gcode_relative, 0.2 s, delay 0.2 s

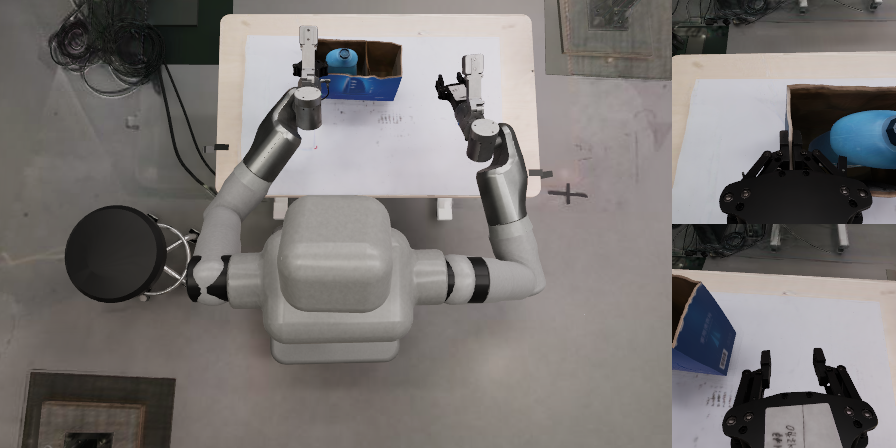R 512 -295 214, 83 11 -55, 14 -99 1, 41. L 573 65 190, 79 2 -62, 2 -100 -1, 4. Camera -10 7 1323, 13 -1 -99, 1 -100 1

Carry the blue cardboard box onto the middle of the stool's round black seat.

T1 G91 G1 X0.0 Y0.0 Z0.0 A0.0 B0.0 C0.0 S42.0
T2 G91 G1 X-0.6 Y6.4 Z0.1 A-0.1 B0.0 C0.1 S0.0
